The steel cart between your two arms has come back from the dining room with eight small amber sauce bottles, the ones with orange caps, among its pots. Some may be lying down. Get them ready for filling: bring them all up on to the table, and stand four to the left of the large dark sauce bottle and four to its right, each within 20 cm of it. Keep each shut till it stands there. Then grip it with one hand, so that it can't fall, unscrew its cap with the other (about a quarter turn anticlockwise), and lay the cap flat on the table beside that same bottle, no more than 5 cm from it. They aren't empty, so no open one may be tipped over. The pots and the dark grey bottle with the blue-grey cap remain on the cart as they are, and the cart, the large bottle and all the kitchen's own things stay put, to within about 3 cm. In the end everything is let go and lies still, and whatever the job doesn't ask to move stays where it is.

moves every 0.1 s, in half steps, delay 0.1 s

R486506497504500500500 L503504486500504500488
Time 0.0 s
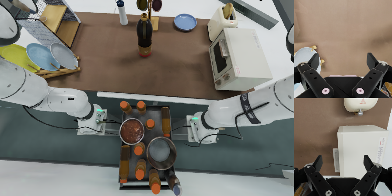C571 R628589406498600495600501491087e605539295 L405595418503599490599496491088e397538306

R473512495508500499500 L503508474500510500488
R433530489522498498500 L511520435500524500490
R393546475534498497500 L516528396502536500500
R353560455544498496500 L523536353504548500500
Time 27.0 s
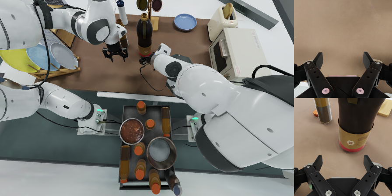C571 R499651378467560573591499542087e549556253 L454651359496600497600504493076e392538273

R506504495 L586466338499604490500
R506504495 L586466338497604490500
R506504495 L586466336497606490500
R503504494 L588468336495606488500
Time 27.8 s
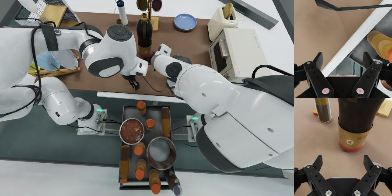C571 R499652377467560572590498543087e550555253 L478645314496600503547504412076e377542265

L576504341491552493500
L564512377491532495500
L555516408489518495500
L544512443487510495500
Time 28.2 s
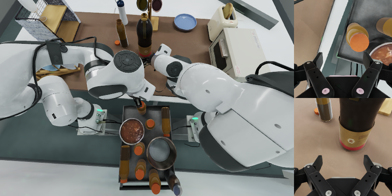C571 R499652377466561571590499544087e551554254 L484646296497600505527506404076e376542265

L538506462487504495500
L535500470487502495500
L533498472487502495500
L533496472487502493500
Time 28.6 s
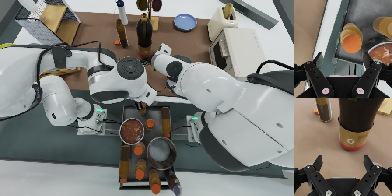C571 R500652377466561571590499543087e551554254 L485647294497600505526506404076e377541266

L531496473487502493500
L526498477489502495500
L517500486492502499500
L510500495
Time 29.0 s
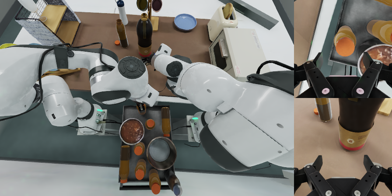C571 R499652377466561571590499543087e551554254 L489647291500600501527501404076e378541267

hold
hold
hold
L496498500
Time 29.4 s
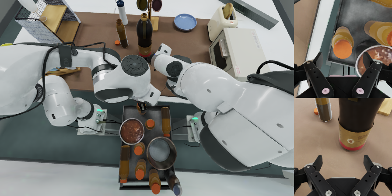C571 R499652377466561571590499543087e551554254 L490647291499600499527499404076e380540268

L496498500
L496498500
L496498500
L496498500
L496498500
L496498500
L496508500
L496516500
L494540501
L496562500
L496566500
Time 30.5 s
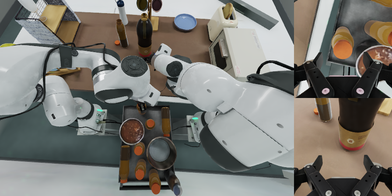C571 R499652377466561571590499543087e551554254 L489650291500600499526499404076e380540269

L498562500
L502544500
L504528500
L506516499
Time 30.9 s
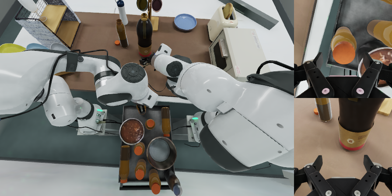C571 R500652377466561572590499543087e551554254 L488656291500600499526500403076e382539269

L504512500
L504510500500500500460
L504510500500500500460
L504510500500500500460
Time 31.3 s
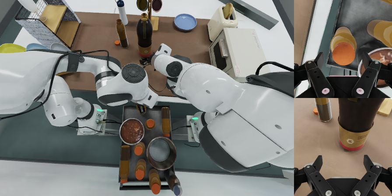C571 R500652377467561572590498543087e551554253 L489656291500600499526499403057e383539269

L502510502500500500460
L500508502500500502460
L500508502500500502460
L500508502500500502460
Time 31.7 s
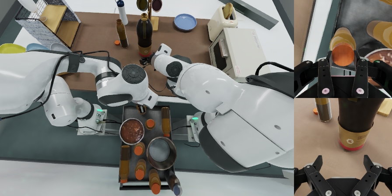C571 R500652377467561572590498543087e551554253 L489656291500600500526500403042e383539269

L500508502
L500508502
L500508502
L500508502
L498494500
L496480496
L493438493
L491398489
L493344491
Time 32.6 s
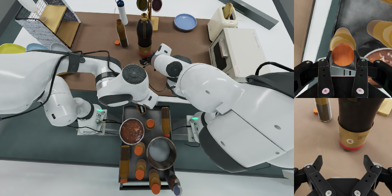C571 R500652377467561572590498543087e551554253 L489655290498600499525499403042e382539269

L494300497
L489286507504498496490
L484288516505498493490
L472328539508494495490
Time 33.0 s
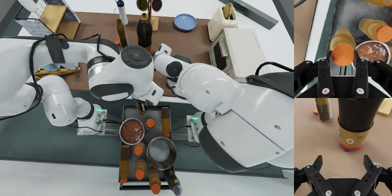C571 R500652377467561572590498543087e551554253 L491631288499600496526497403042e377541266

L462364562508490497490
L448410604508484499490
L437438635506478501490
L426458662506472501490
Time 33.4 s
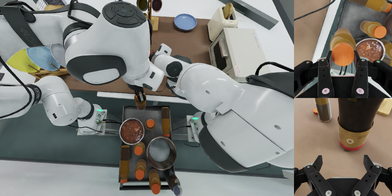C571 R500652377467561572590498543087e551554253 L488618299500600497532497405042e374542264

L419464673506470501490
L415470675506468501490
L413474672506468501490
L417476671506468501490
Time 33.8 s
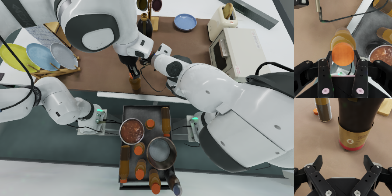C571 R500652377467561572590499543087e551554253 L479616325501600497548497412042e377542264

L423480673504468502490
L429482676504468502490
L434482680504466504490
R486500499e500498502 L438480683504466504490
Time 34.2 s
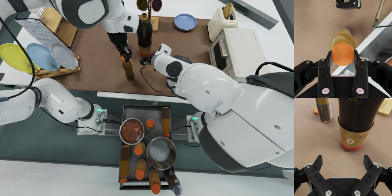C571 R500652377467561572590498543087e551554253 L468617349502600498562497422042e382540267

R474500497502500500500e496504498 L438478685502466504490
R435502493506500501500 L438478685502468504490
R404504488508500503500 L437478687503468506490
R369506495512500501500 L436478683503468506490
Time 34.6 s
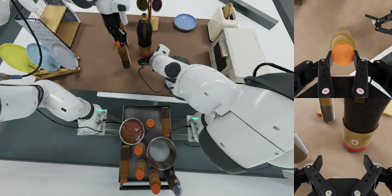C571 R493652375464560571590501545087e549556252 L459617375502600498575497434042e390537278

R348508509516502502500 L438478679505468506490
R344510544519504504500 L445486652505472506490
R347512576521506504500 L455492627505478506490
R367516620521506504500 L465502588505484506490
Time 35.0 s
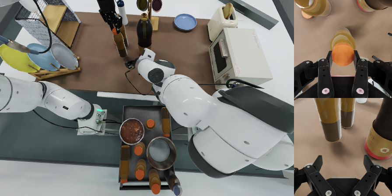C571 R470652374461555574589500546087e541565251 L452620398503600498584496445042e397536291

R383514651521506506500 L474508563505490506490
R403510657519506508500 L480510540505494506490
R417504653515504509500 L481508526505496506490
R427496632511502507500 L482494518505496506490
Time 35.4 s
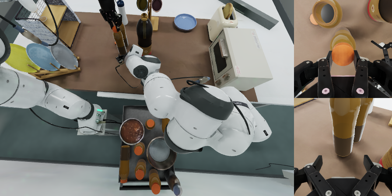C571 R457656393462549579589497545087e529579261 L450626405502600497585496448042e400537298

R431486614507502507500 L483484512505496506490
R441478588505502508500 L481478508505498506490
R449470572503502506500 L481478508505498506490
R460466546503502506500 L481478508505498506490
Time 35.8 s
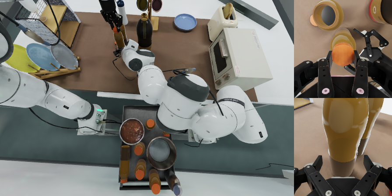C571 R451659406462547580590497544087e525586273 L450626405502600497585496448042e401537299

R471464531 L481478508505498506490
R478464520 L484478506505498506490
R484466516 L490480503
R485466516 L496484496
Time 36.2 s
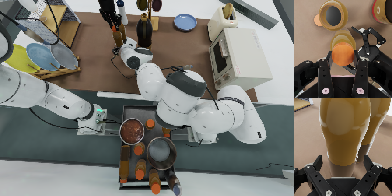C571 R449659408462547580590497544087e524588276 L448625407500600499586499448042e401537299

R488464517 L499488492
R490466517 L501492488
R495472515 L501494488
R499482508 L499496490
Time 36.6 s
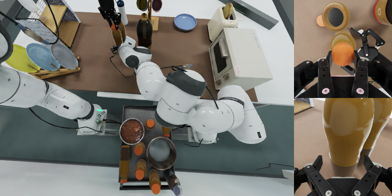C571 R447656410461545581590498544087e525588276 L448624407500600499586500449042e401537299

R502490502 L499498494
R504496496 L498500496
R503498494 L498502498
R503500494 L498504498
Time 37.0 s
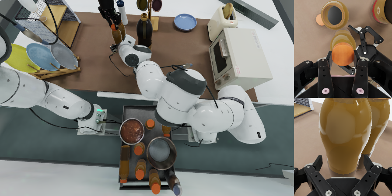C571 R447655411462544581590498544087e525588277 L448623407500600499586500449042e400537299

R503500494 L500504498
R503500494 L500504498
R503500494
R503502494
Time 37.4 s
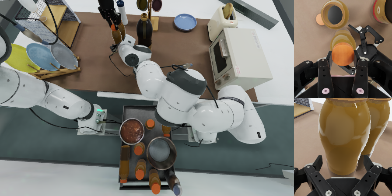C571 R447654411461544581590498544087e525587277 L448624406499600499586500449042e400537299

R503504494
R506504495
R506504497
R506502497
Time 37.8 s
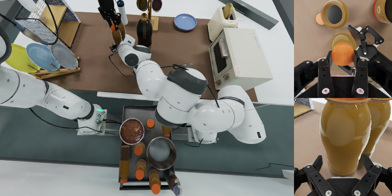C571 R447655411462545581590498544087e525587277 L448624406499600499586500449042e400537299

hold
hold
hold
hold
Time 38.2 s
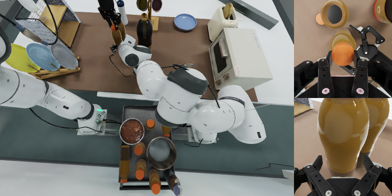C571 R447655410462545581590498544087e525586277 L448623406499600499586500449042e400537298

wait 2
L500504502
L500508502
L500514502
L500518500
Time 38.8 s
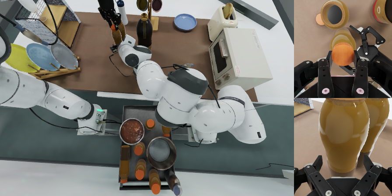C571 R447655410462545581590498544087e525586277 L448624406500600499586500449042e400537298

L500520502
L500518502
L500512502
L502508504
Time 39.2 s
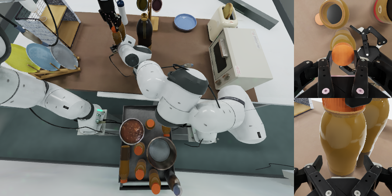C571 R447655410462545581590498544087e525586277 L448626406500600499586500449042e400537298

L502504504
L502504504
L500504504500500500518
L502504504500500500518
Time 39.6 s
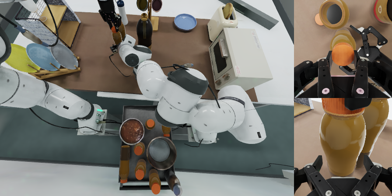C571 R447655410462545581590498544087e525586277 L448626406500600499586500449042e400537298

L500504504500500500518
L500506502500500500511
L500506500
L500506500
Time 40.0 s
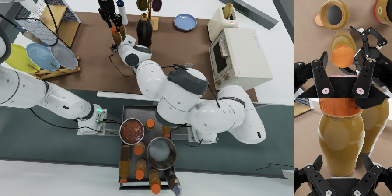C571 R447655410462545581590498544087e525586277 L448626406500600500586500449060e400537298

L500506500
L500506500
L500504500
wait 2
R500500500500500500460 L500502502500500500460
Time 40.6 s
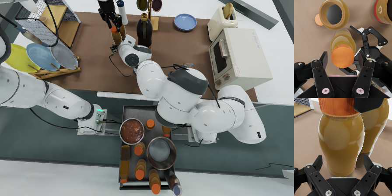C571 R447655410462545581590498544087e525586277 L448627406500600500586500449060e400537298

R500500500500500500460 L500502502500500500460
R500500500500500500460 L500502502500500500460
R500500500500500500460 L500502502498500500460
R502502504500500500460 L500502500498500500460
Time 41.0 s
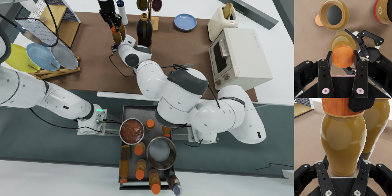C571 R447655410461545580590499544061e525586277 L448627406500600500586500449042e400537298

R502502504500500500460 L500502500498500500460
R502502504500500500460
R502502504
R502502504
R502502504
R502502504
R502504504 L500500500498484500490
R502504504 L500500500498468500490
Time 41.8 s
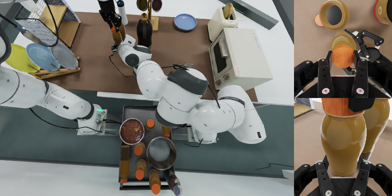C571 R447655410461545580590499544061e525586277 L448627406500600500586500450042e400537298

R502504504 L500500500498438500490
R500504502 L498500500498414500490
R500504502 L498500500498394500490
R500504502 L498500498498382500490
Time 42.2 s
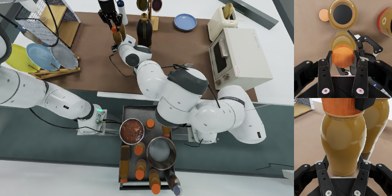C571 R447655410461545580590499544061e525586277 L448627407500600500599500485042e401537299

R500504502 L498500498498378498490
R500504502 L498500498498378498490
R500504502 L498500498498384498490
R500504502 L498500498498390498490
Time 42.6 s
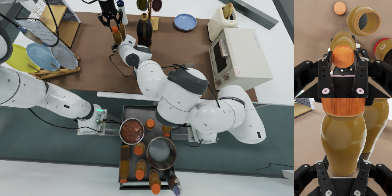C571 R447655410461545580590499544061e525586277 L448627407499600500589500545042e401537299

R500504500 L498500496498400498490
R500504500 L498500496498408498490
R500504500 L498500496498416498490
R500504500 L500500496498420496490
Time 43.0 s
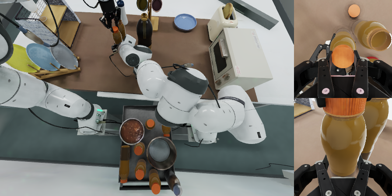C571 R447655410461545580590499544061e525586277 L448627407499600501558500581042e401537299

R500504500 L500500496498426496490
R498504500 L500502496498430496490
R498504498 L497500494498446498490
R498504498 L497496494498462498490
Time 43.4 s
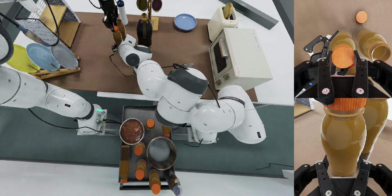C571 R447655410461545580590499544061e525586277 L448626407499600500528500596042e401537298

R498504498 L497490494498478496490
R498504498 L499486494498486496490
R498504498 L499480494498492496490
R498504498 L500474496500494498490
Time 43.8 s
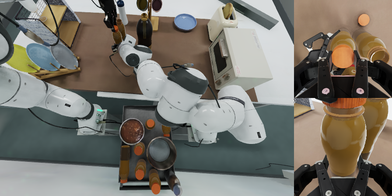C571 R447655410461545580590499544061e525586277 L448625407499600500521500598042e401537298

R498504498 L500468496500494498490
R498504498 L500464496500494498490
R498504498 L500466496
R498504498 L499472494
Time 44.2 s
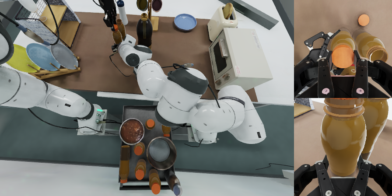C571 R447655410461545580590499544061e525586277 L448623407499600500520501598042e401537298

R498504498 L499478494
R498504498 L501482492
R498504498 L503482492
R498504498 L503482492
R498504498 L503484492
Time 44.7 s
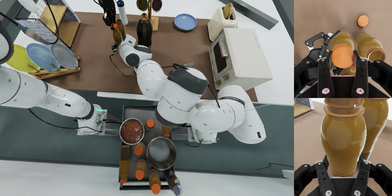C571 R447655410461545580590499544061e525586277 L448622408499600500519501598042e401537298

R498504498 L501486492
R498504498 L501490492
R498504498 L501494492
R498504498 L499498494
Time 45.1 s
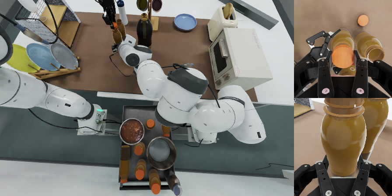C571 R447655410461545580590499544061e525586277 L448620407500600500518500598042e401537298

R498504498 L500502496
R498504498 L500506498
R498504498 L500506498
R498504498 L500506498
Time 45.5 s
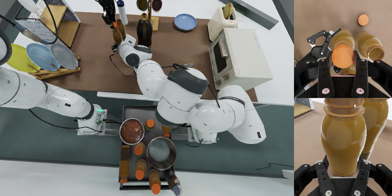C571 R447655410461545580590499544061e525586277 L448620407500600500518500598042e401537297

R498504498 L500504500
R498504498
R498504498
R498504498
